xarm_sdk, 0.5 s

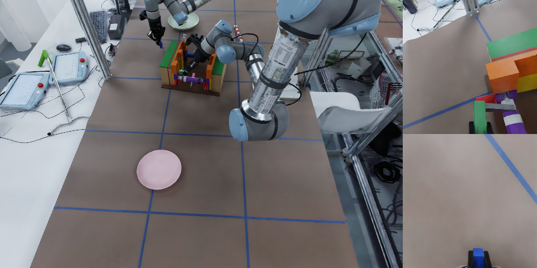R 712 -278 69, 0 0 -100, -65 -76 0, 14. L 501 100 154, 60 6 -80, -28 -92 -28, 17. Camera 377 1112 1026, 3 -58 -82, -100 -4 0
right.set_servo_cartesian([711.8, -278.3, 68.6, 179.9, 0.1, -40.7])
right.set_gripper_position(140)
left.set_servo_cartesian([501.2, 100.4, 153.7, -160.9, -32.6, -27.5])
left.set_gripper_position(161)

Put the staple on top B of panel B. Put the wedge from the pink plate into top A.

right.set_gripper_position(4)
left.set_servo_cartesian([499.5, 60.8, 152.8, -167.4, -38.7, -21.5])
left.set_gripper_position(0)
